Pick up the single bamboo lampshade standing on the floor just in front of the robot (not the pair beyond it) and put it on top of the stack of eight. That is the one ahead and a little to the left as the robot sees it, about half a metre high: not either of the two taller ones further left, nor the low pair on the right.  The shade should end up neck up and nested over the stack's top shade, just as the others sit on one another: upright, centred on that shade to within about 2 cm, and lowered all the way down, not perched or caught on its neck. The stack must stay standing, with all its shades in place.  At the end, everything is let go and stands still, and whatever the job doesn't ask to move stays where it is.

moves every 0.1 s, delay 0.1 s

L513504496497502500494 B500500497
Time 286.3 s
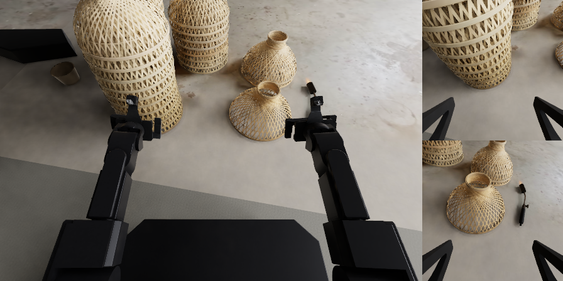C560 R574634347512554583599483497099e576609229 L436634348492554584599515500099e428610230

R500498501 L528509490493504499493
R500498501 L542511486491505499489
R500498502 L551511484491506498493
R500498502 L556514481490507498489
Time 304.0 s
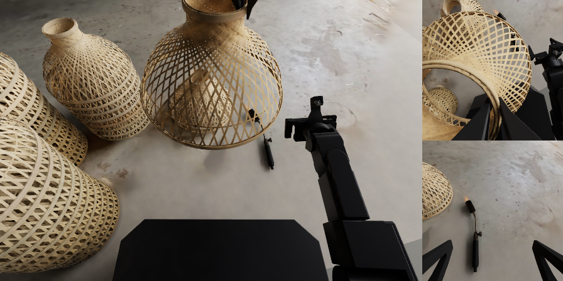C560 R574634347512554583599483497099e577609229 L510543338508597524595500468010e436500310

L503491500
L503501497
L503502496
L503503496
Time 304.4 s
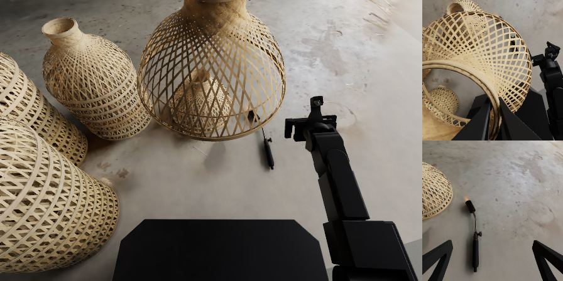C560 R574634347512554583599483497099e577609229 L510540339508596526595501468010e436496309

L503502496
L502502496
L502502497
L501502498
L501501498
L501500498
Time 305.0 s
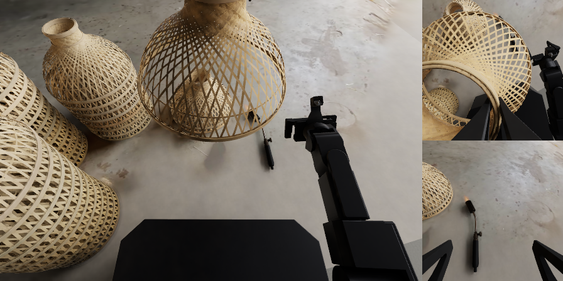C560 R574634347512554583599483497099e577609229 L510540339508596525595500468010e436496309

L501500498
hold
hold
hold
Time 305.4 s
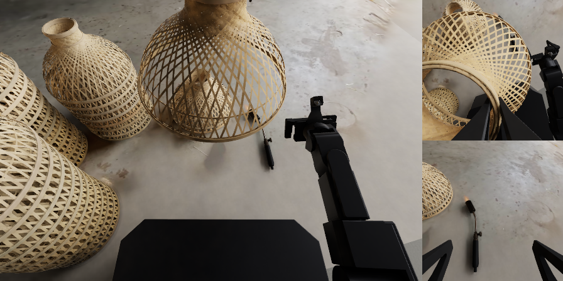C560 R574634347512554583599483497099e576609229 L510540338508596525595500467010e436496309

hold
B506501500
B511503500
B516504499
B519505499
B520505499
B520505499
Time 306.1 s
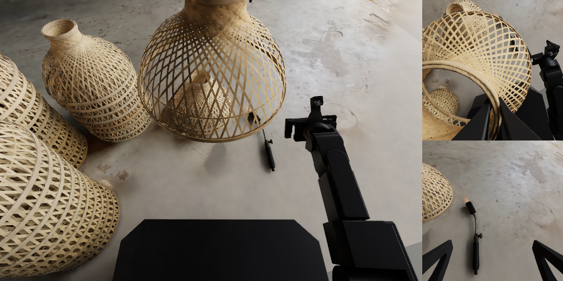C560 R574634347512554583599483497099e577609229 L510540338508596525594500467010e436496309

B520505499
B520505498
B520505498
B520505499
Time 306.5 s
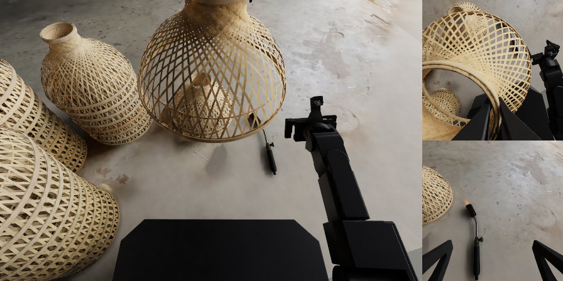C560 R574634347512554583599483497099e577609229 L510540338508596525594500467010e436496309

B520505499
B520505499
B520505498
B520505498
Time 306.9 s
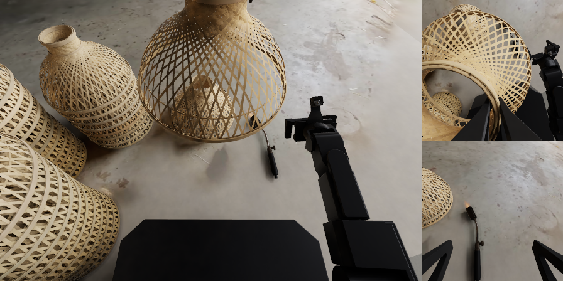C560 R574634347512554583599483497099e577609229 L510540338508596525594500467010e436496309

B520504498
B520504499
B520505499
B520505499
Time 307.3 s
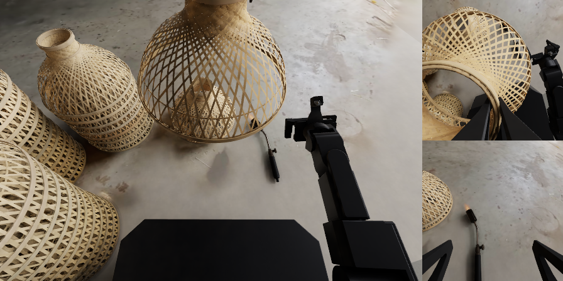C560 R574634347512554583599483497099e577609229 L510540338508596525594500467010e436496309

B520505498
B520505498
B520505499
B520505499
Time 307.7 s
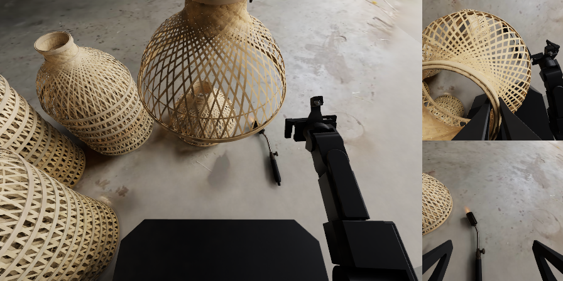C560 R574634347512554583599483497099e577609229 L510540338508596525594500467010e436496309

B520505499
B520505498
B520505498
B520505498
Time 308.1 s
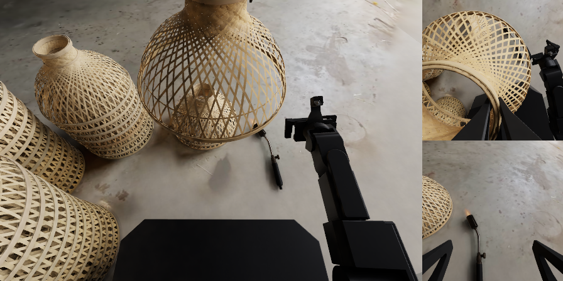C560 R574634347512554583599483497099e577609229 L510540338508596525594500467010e436496309

B520505499
B520505499
B520505499
B520505499
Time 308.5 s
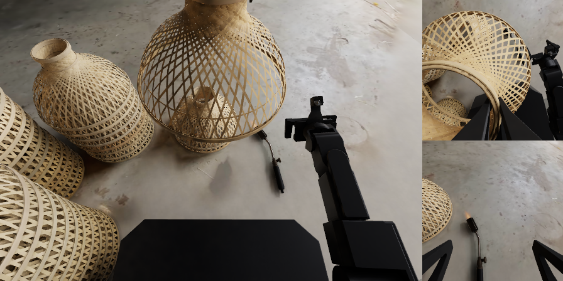C560 R574634347512554583599483497099e577609229 L510540338508596525594500467010e436496309

B520505498
B521505498
B521505498
B520505499
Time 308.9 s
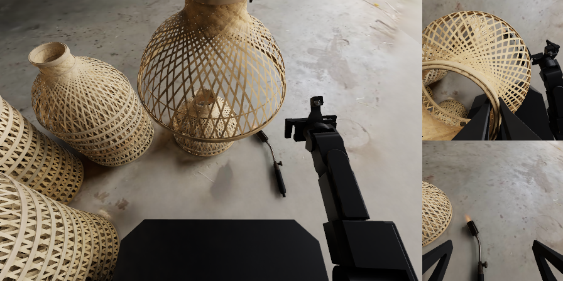C560 R574634347512554583599483497099e577609229 L510540338508596525594500467010e436496309

B520505499
B520505499
B520505499
B520505499
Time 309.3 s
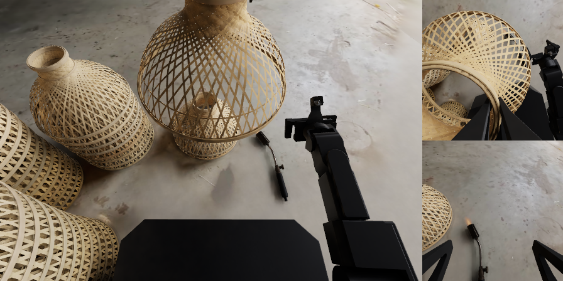C560 R574634347512554583599483497099e577609229 L510540338508596525594500467010e436496309

B520505498
B520505498
B520504498
B520504499
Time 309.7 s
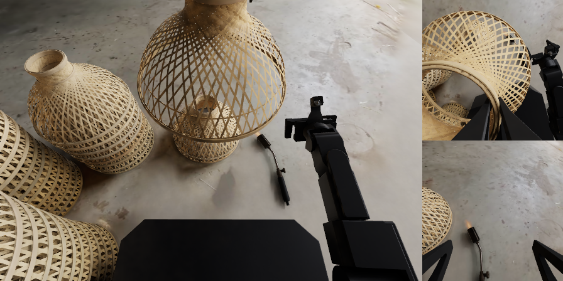C560 R574634347512554583599483497099e577609229 L510540338508596525594500467010e436496309

B520505499
B515504499
B511502499
B506501499
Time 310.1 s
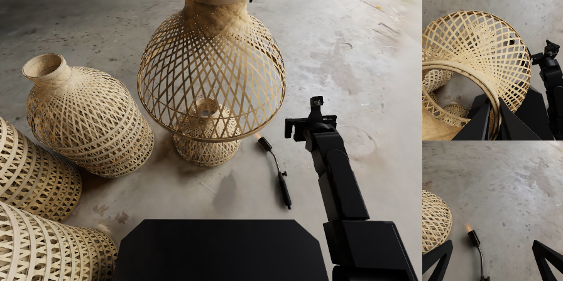C560 R574634347512554583599483497099e577609229 L510540338508596525594500467010e436496309

hold
hold
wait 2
L489499505
L478499510500498500500
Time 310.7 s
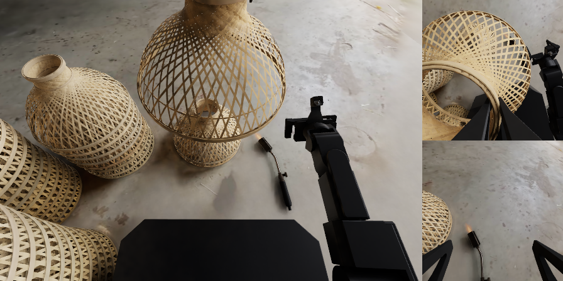C560 R574634347512554583599483497099e577609229 L510540338508596525594501466010e435496309

L464500515500495500500e471492491
L458500517500494500500e467489488
L450496521502494502500
L448493521501494501500
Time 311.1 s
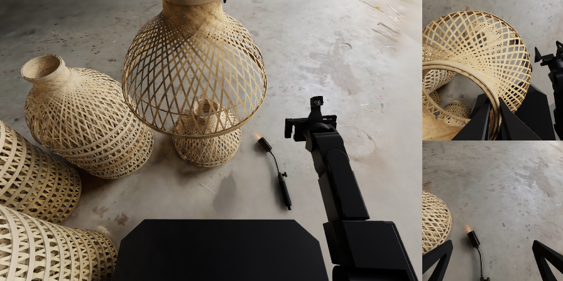C560 R574634347512554583599483497099e577609229 L498542343508597524596500471010e426495306

L445495523501492500500
L444496525501492500500
L443496526501492500500e469487480
L442497526501491500500e473485479
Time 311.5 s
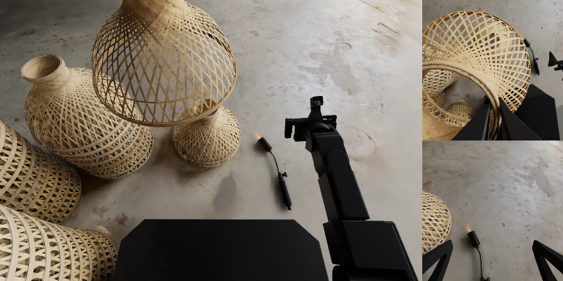C560 R574634347512554583599483497099e577609229 L477542352508597523597498477010e411495300

L439491527502490502500
L441492527502491500500
L440495526501491500500
L439496526501490501500e484492485
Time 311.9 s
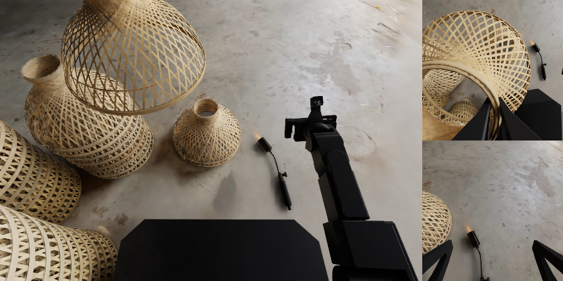C560 R574634347512554583599483497099e577609229 L458541360505597524599499484010e402493294

L439497526501490501500e488490487
L439494525501491501500
L439493525502490500500
L438496525501490500500
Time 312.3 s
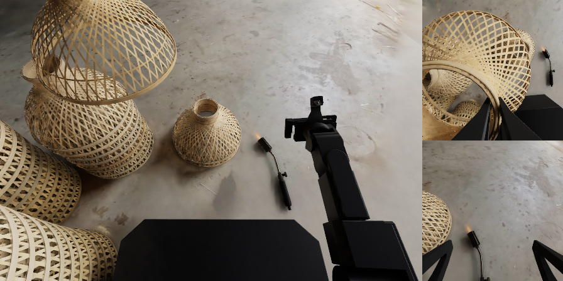C560 R574634347512554583599483497099e577609229 L438541369503597524600499492010e398492291

L437499524501491500500
L436501524501489500500
L439505520500489501500e505500504
L444505518499491501500e509499507
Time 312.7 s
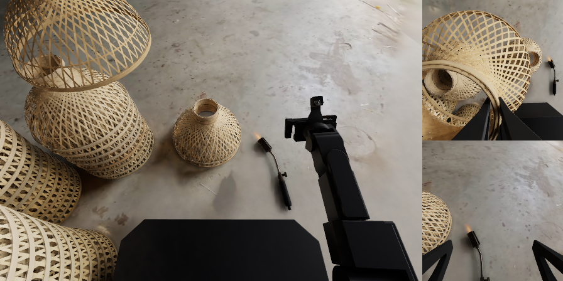C560 R574634347512554583599483497099e577609229 L414541380501597526600498502010e397493291

L452501516499492501500
L462498517501493500500
L472502512500495500500
L475504508500495500500
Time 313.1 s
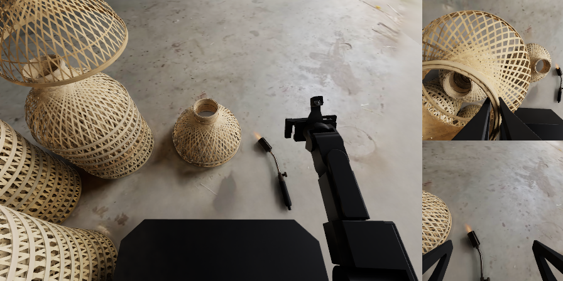C560 R574634347512554583599483497099e577609229 L400541385499597526600499507010e400494293

L485500505500496500500
L493499502
hold
hold
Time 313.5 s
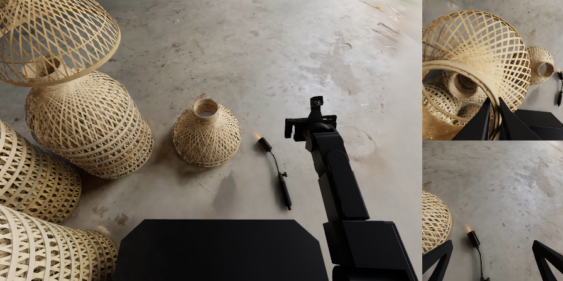C560 R574634347512554583599483497099e577609229 L395542386498597525599499511010e402495295

hold
hold
L499512497
L496524492
L496535486498501499500
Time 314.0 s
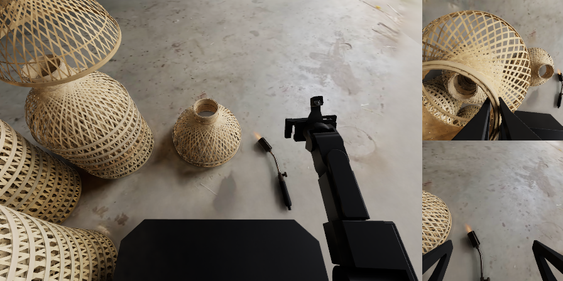C560 R574634347512554583599483497099e577609229 L395544387498596526599499512010e402496295

L491538483
L494525488
L496524489499501499500
L494527489
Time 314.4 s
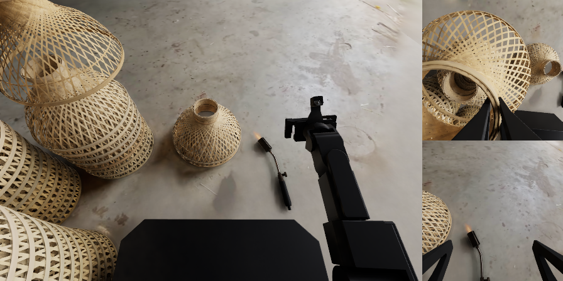C560 R574634347512554583599483497099e577609229 L393557383499597526599498512010e395502292

L491527486
L489528485
L491524488
L493520489
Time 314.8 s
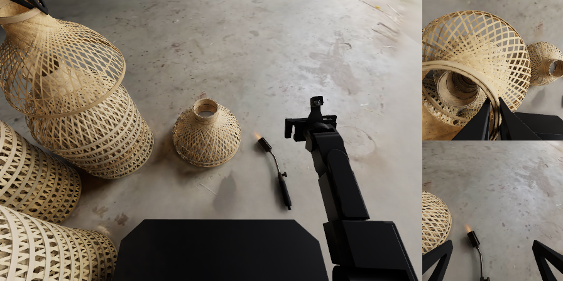C560 R574634347512554583599483497099e577609229 L390566379499597526599497512010e391505289

L493519489
L493515492
L493514491
L494512492
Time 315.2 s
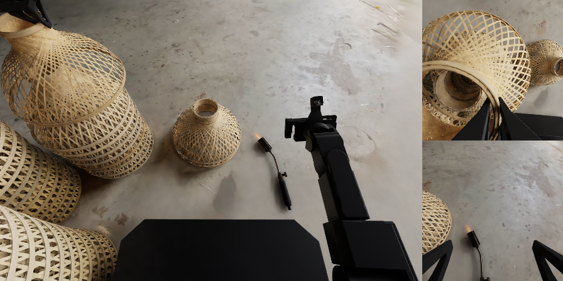C560 R574634347512554583599483497099e577609229 L388573376500597525599497512010e389508288

L495509493
L496508494
L496508494
L495508494
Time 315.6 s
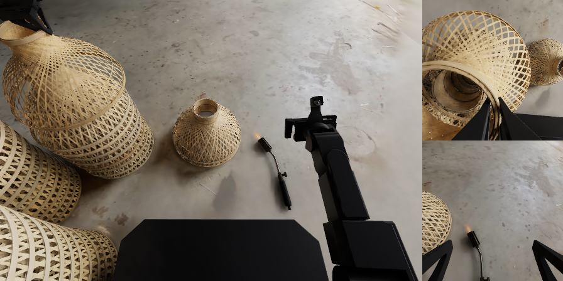C560 R574634347512554583599483497099e577609229 L387576375500597525599497512010e388510287

L495508494
L495506494
L497504495
L498502496
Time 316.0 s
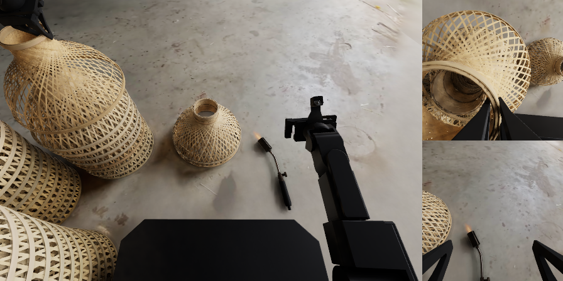C560 R574634347512554583599483497099e577609229 L386578374500597525599497512010e387510287

L498501497
L498501497
L497501497
L498501497
L499501498
hold
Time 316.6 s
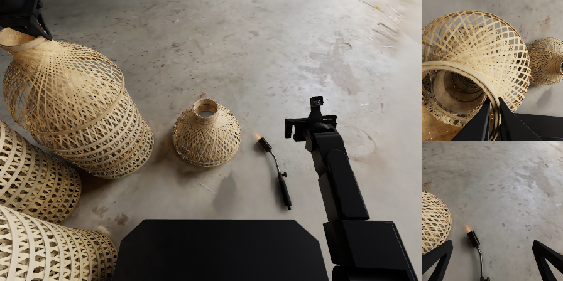C560 R574634347512554583599483497099e577609229 L385579373500597525599497512010e386511286

hold
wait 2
L497507498
L495515497499500499500
L494519495
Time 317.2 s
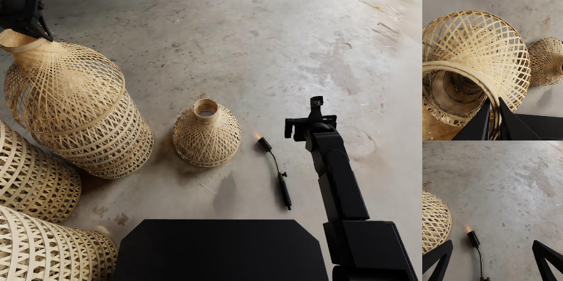C560 R574634347512554583599483497099e577609229 L386581373500597525599497511010e386511286

L492516497
L493508499
L494507500
L494507500
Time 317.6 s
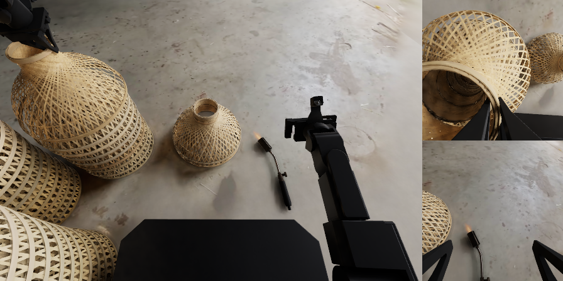C560 R574634347512554583599483497099e577609229 L385587372501597524599496510010e386514286

L495507500
L496504501
L497504501
L498505502
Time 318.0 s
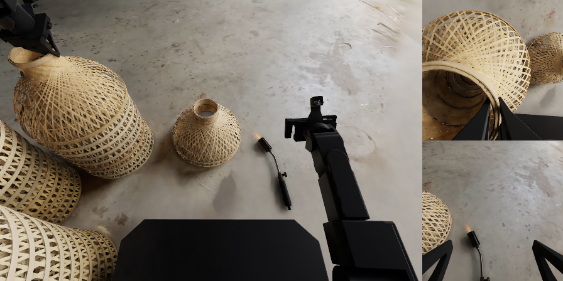C560 R574634347512554583599483497099e577609229 L384590371501597524599496511010e386516286

L499505501
L498502501
L498501501
L499500502
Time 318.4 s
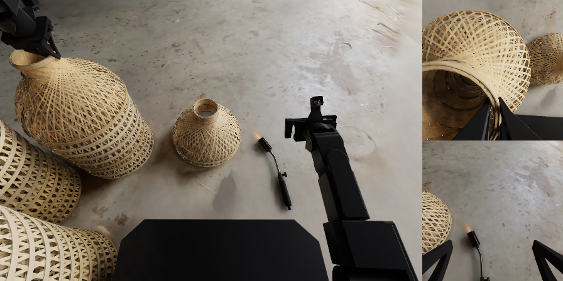C560 R574634347512554583599483497099e577609229 L384591371501597524599496511010e386516286

L499500502
L498500502
L497500501
L498500500
hold
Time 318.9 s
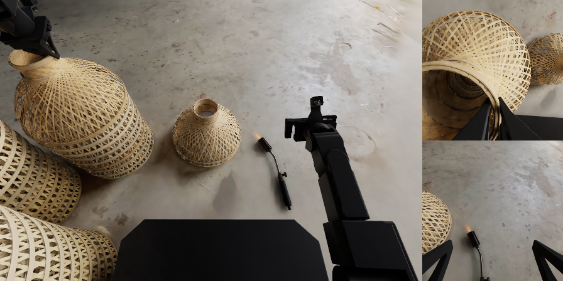C560 R574634347512554583599483497099e577609229 L383591371501597524599496512010e386516287

hold
hold
L500501500500500500526
L500500500500500499526
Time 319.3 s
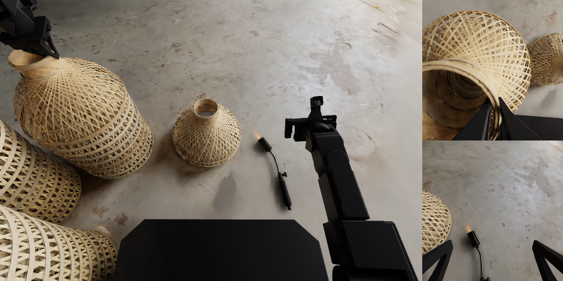C560 R574634347512554583599483497099e577609229 L383591371501597524599496512014e386516287

L501500500500500500517
L502498501
L503497501
L502496502
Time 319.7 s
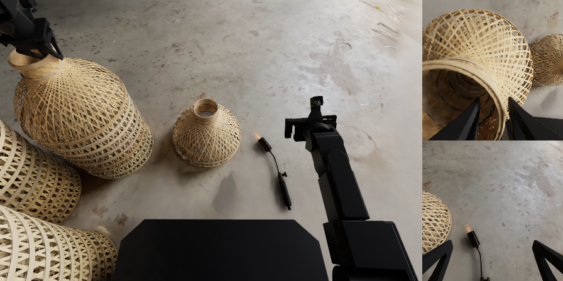C560 R574634347512554583599483497099e577609229 L382592371500597524599497513035e386516286

L501497501
L501487501
L501476501
L502461502504501500508
L499454500507500502508
L498457488509500503508
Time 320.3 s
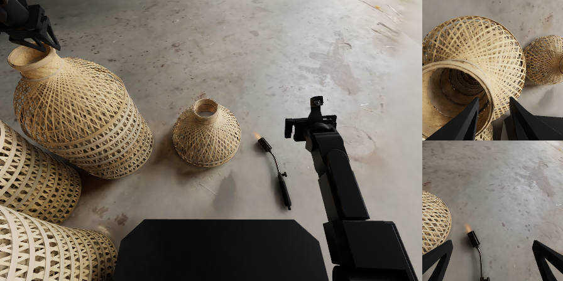C560 R574634347512554583599483497099e577609229 L383583372500597526599497512040e384513284

L503462480512501503505
L507472475510503503506e472495459
L510480475508504502505e477500464
L512489487505503500500
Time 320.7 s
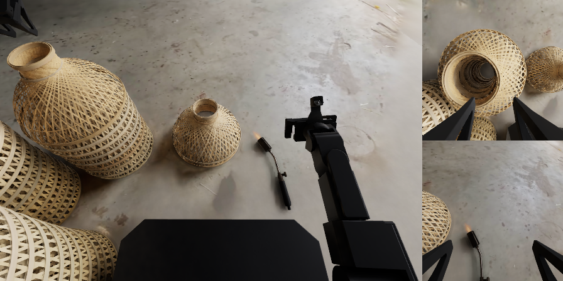C560 R574634347512554583599483497099e577609229 L382568364495591541599499513049e375508271

L507497494
L501499499
hold
hold
hold
